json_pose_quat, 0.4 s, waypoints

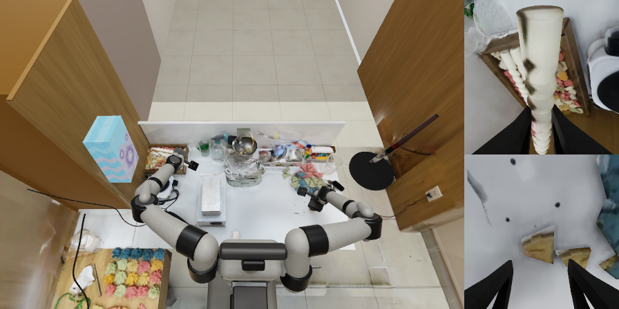R 332 -371 57, 0 1 -100, 89 -45 -1, 50. L 533 361 178, 38 22 -90, -88 38 -28, 18. Camera -111 47 1346, 50 2 -86, 1 -100 -1
{"right": {"position": [0.332, -0.371, 0.057], "rotation": [0.004, -0.853, -0.522, 0.000], "gripper": 0.050}, "left": {"position": [0.533, 0.361, 0.178], "rotation": [0.225, -0.557, 0.799, -0.017], "gripper": 0.018}}

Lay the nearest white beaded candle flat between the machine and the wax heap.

{"left": {"position": [0.457, 0.238, 0.230], "rotation": [0.219, -0.468, 0.855, -0.044], "gripper": 0.013}}
